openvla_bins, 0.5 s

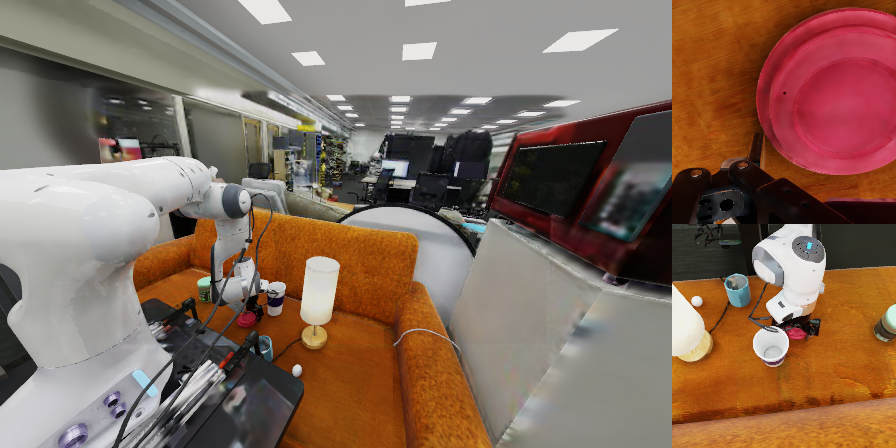R -417 470 960, -2 92 39, -80 -25 54, 88. Camera 817, 10 -93 -35

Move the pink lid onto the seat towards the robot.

125 128 125 128 128 128 255
